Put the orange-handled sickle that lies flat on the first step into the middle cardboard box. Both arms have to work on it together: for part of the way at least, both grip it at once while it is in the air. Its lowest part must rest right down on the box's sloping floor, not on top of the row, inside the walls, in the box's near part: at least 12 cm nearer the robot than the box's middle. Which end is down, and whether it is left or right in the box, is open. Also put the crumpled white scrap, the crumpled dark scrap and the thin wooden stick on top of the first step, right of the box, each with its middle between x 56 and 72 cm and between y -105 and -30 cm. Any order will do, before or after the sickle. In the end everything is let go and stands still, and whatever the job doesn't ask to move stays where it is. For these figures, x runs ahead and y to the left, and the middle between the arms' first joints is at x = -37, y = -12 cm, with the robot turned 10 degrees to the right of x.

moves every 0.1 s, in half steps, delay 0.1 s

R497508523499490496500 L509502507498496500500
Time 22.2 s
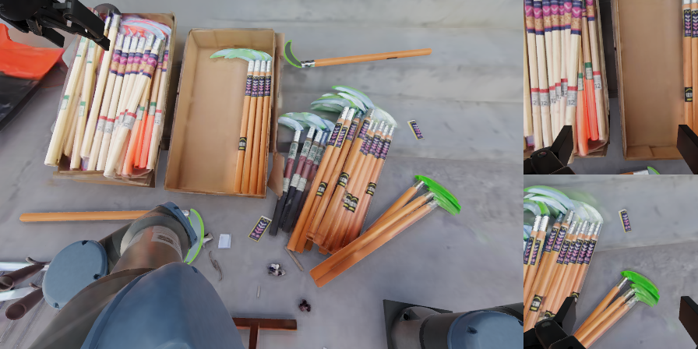C558 R627563332510587548598498483088 L416565363506587549599500487088

R494516543499482494500 L516504512498492498500
R488530583496466488500 L528504522496486499500
R485538601496458486500 L532504528494484499500
R481546628495446481492 L544508536492480497500
R480550636495442481493 L548510539492478497500
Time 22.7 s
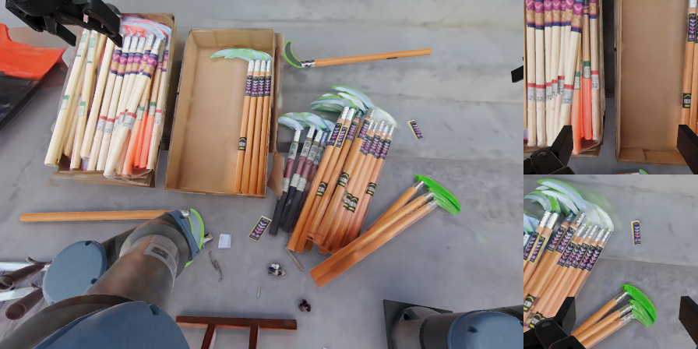C558 R625569347506587549599491505088 L422566366502588547600499496088

R479552647495438479489 L557510546492472497500
R479552647495438479500 L564510549490470498500
R479550645495438479493 L568512553489468496500
R479552645495440479500 L568512553487468496500
R481552644495440481493 L567512555487466496500
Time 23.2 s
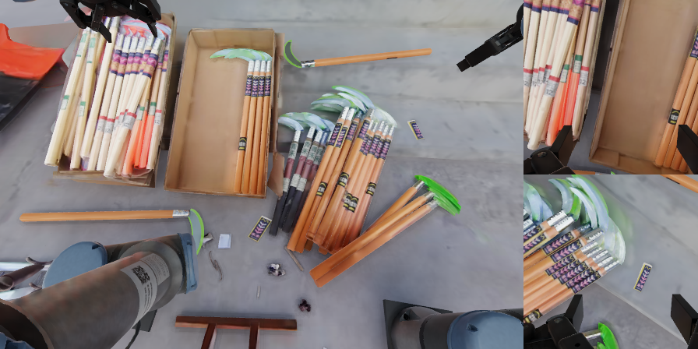C558 R620580380498589546583476551075 L435568377495592539598497519088

R479552647495438481500 L569512555487466496500
R479552645495438479493 L569512555489468496500
R479554645495438479500 L568512553490468498500
R479554643495440479493 L566512551490468498500
R479554645495438481500 L566514551488468498500
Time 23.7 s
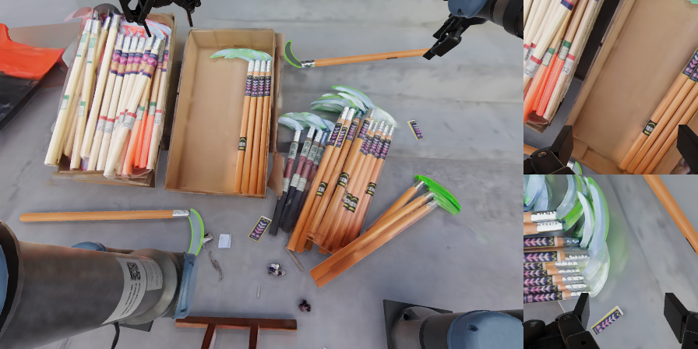C558 R615592413492592539544468584066 L450571389489595528590497544088

R480554640493442481493 L559512546489472496500
R480556636493446481500 L553510541490476498500
R484560624492456485495 L543508532493480497500
R487564615492462487500 L539506529494482499500
R489566603491472491500 L528506522496486499500
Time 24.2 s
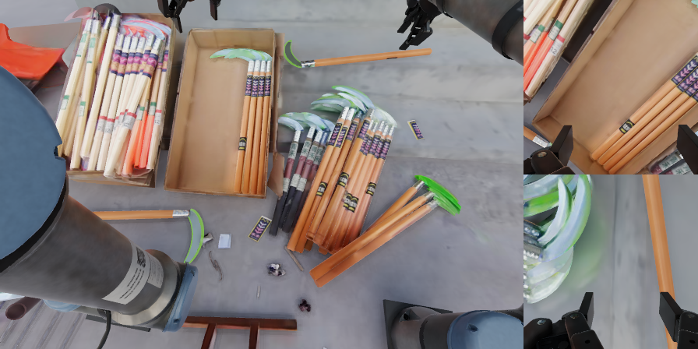C558 R611604444490595531501469595059 L463573399487597518579499561088

R492566594491478493500 L523504517496490499500
R492568582489486496500 L511504508
R495568576490492498500 L507502503
R497558559490496499500
R497548547492498499500
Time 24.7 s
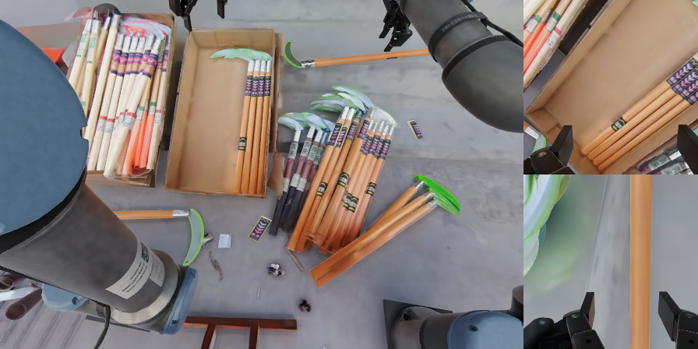C558 R610619464491597522487477596058 L466574401486598516575500566088

R498528525
R499514510
R500504500
hold
hold
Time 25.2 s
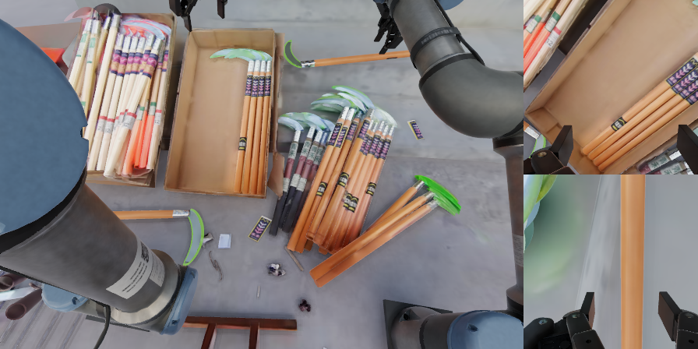C558 R610624468491598519486480597058 L466574401486598516575500566088

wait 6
R499518510502500502495
R499536520506500501495
R496552525506500501491
R497556523
R496546517502500500494
R496542513
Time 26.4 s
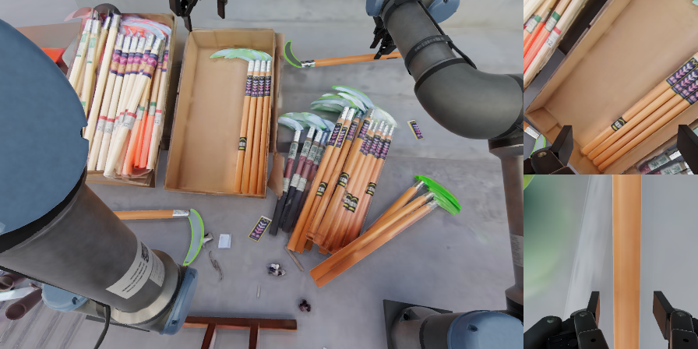C558 R609631472490597522486477596049 L466574401486598516575500566088

R495526507
R497514505
R496506501500500500460
R498502500500500500460
R498498500500500500460
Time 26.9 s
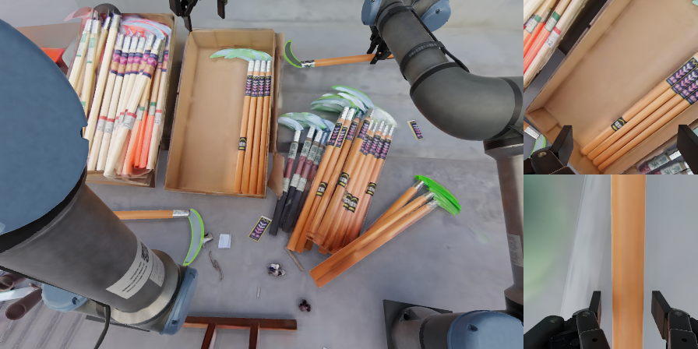C558 R609637474490597522486476596039 L466574401486598516575500566088

R498494498500500500469
R498496498500500500471
R498496498500500500471
R498496498500498500471
R500496500
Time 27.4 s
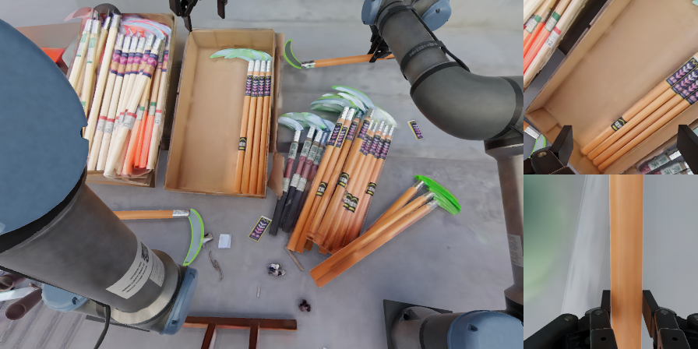C558 R609637473491597522486477596029 L466574401486598516575500566088

hold
hold
hold
hold
R512484496 L507500505500498498500
R523466495 L514502510499496496500
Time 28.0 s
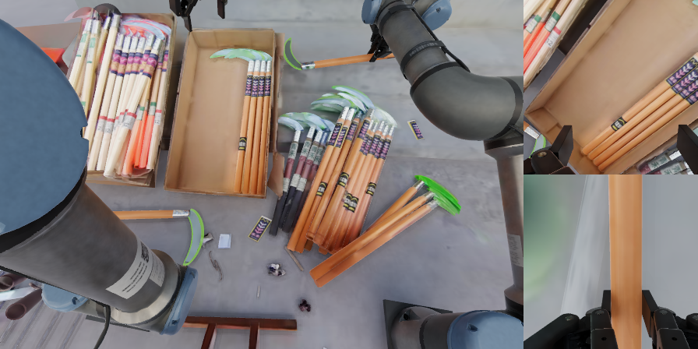C558 R609637473490597522486477596028 L466574401486598515575500566088

R539436488502502502490 L520504515499492494500
R542412484 L525504517497490492500
R531390463505508503490 L530506522497488490494
R517376451505512503490 L534506525496488488494
R480380432507518505490 L541508530498486486490
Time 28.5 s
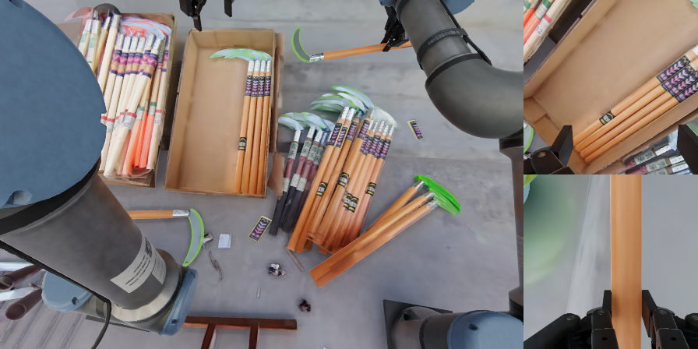C558 R616621469490597523489475596027 L472575405491599513571497571085

R455392426507520505490 L545508534498484484495
R411434420507520505490 L552510537495482482491
R390462425507520505490 L554510538495480482495
R374490428507518507490 L556510540495480482491
R374490428507518507490 L555512540495480482500
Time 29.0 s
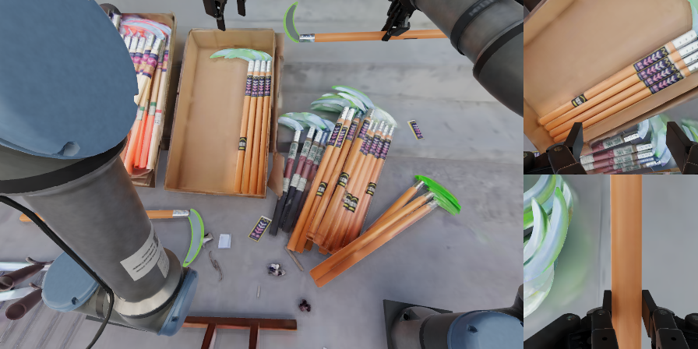C558 R600605452490595529505471596027 L483578413502600509560491580073

R374494428507518505490 L555510540495480481492
R374494428507518505490 L554510538495480481495
R374494430507518505490 L550508535495482482492
R374494430507518505490 L545510534498484484500
R374494430507518505490 L539508531498486488493
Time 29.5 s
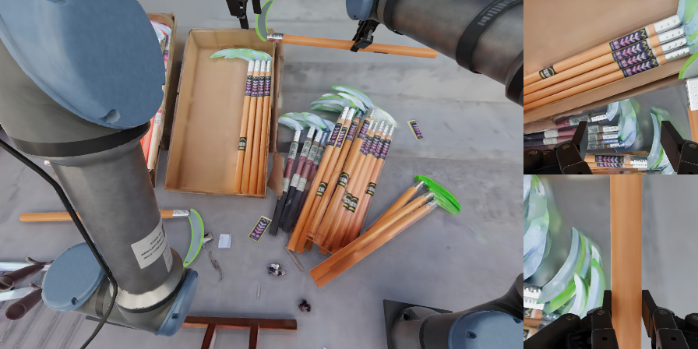C558 R571605436490593535520467592027 L495581422515599507545487588063

R376494429507518505490 L536506527498486488500
R390494437507516505490 L530504522497490490500
R403494446507514505490 L525504519497492490500
R429494460505510503490 L518502515499494494500
R445494470503508504490 L516502514499492494500
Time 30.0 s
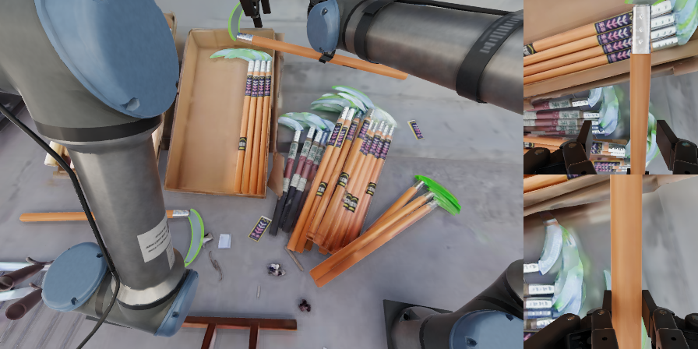C558 R546605421492591541533464587027 L502582427523597507537485592057

R474494486 L509500509
R489496494 L505500503
R502494500
R502496500
hold
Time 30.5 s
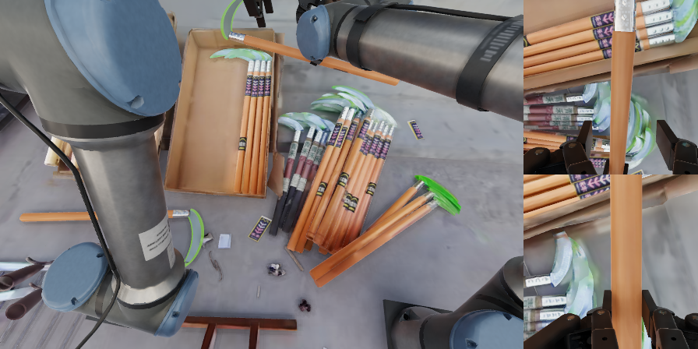C558 R541604418492591542535464586027 L504583428525597507534485593057

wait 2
L510514499500502500500
L522530497500504498500
L540556494497504494492
L550570495495504493492
L550576495495504495489
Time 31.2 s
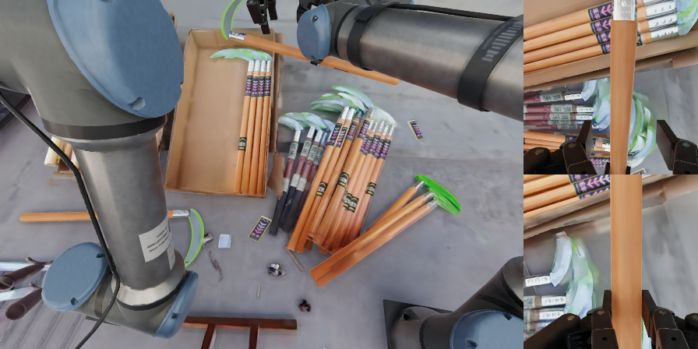C558 R541604418492590542535464586027 L508589428527596506535484592054

L544572496497504496500
L530562498498502498495
L522554501
L512538500
L508528501
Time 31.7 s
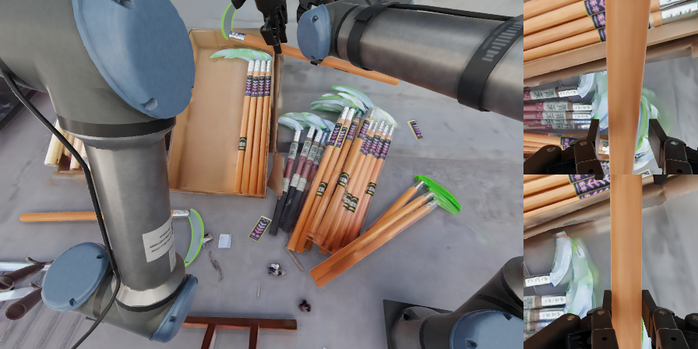C558 R541604418492590542535464586027 L516602427529596504536485592045

L504514499500500500460
L502508500500500500460
L502504498500500500460
L500500500500500500470
L500500500500500500470
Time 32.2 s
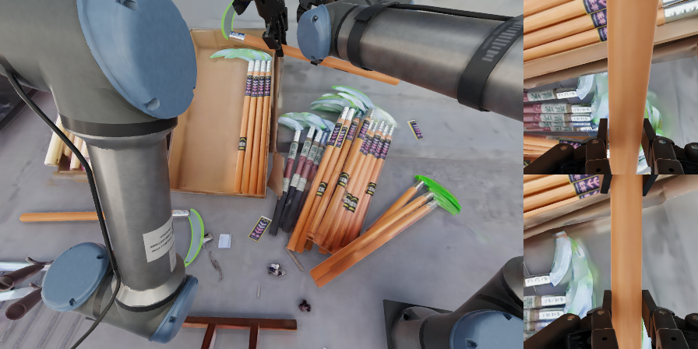C558 R541604419492590542535463586027 L516605428529596504536485592030

L500500500500500500470
R473504496498502502490 L475502498498504502490
R448508491497506505490 L453504497497506505490
R413512487493510509490 L418508494493510509490
R401516484494512511490 L406510494492512511490
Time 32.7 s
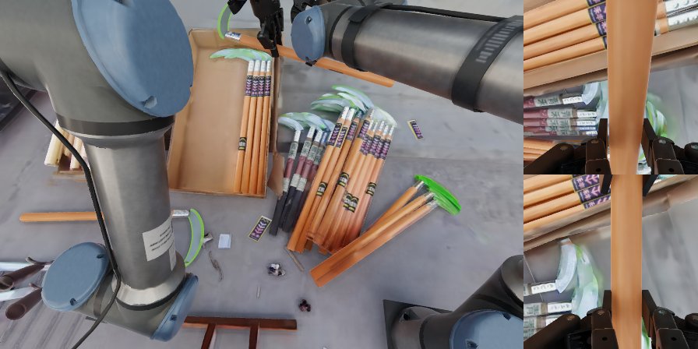C558 R536605417491591541538465586027 L511605427528596502539487591030

R388518482492512511490 L394510491492512511490
R388518484492512511490 L396510491492512511490
R386518484492512511490 L394510491492512513490
R388520482492512513490 L396510493492514513490
R388518482492512511490 L396508493492514511490
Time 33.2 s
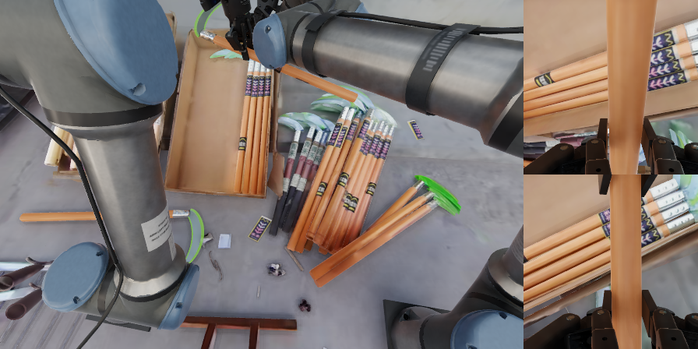C558 R511608414486592536549475583027 L488607425518598493548497588030

R388518482492512511490 L396508493492512511490
R396518483493512509490 L406510492494512511490
R407518484495514509490 L416510494495514509490
R423516485497514505535 L433510496497514505490
R435516487498514502535 L445510498498514502490
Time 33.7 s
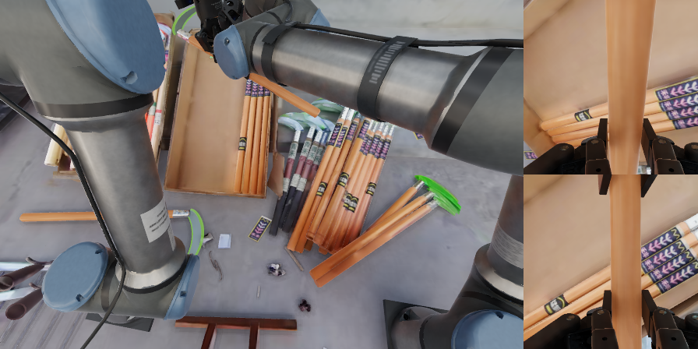C558 R489611410482593533559483579027 L467609424509599487557506582030

R448514488502514500535 L455512499502514502490
R452512487502514502527 L458512500502516502471
R452496475504520501515 L462514500504520501473
R454482464504524501500 L464518499504524501473
R481454442502518500500 L475526498506534501473
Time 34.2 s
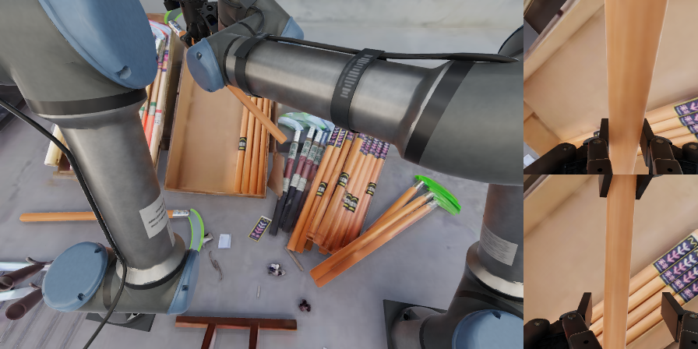C558 R478613407484592536568483572062 L458612424506599486566506575027

R512430433500508500500 L486528498508542501490
R558432417 L494532499508548501490
R584450409500498500500 L496534499510548502490
R598484395498490498500 L494534499510548502490
R589504388496484499500 L493534497510548502490
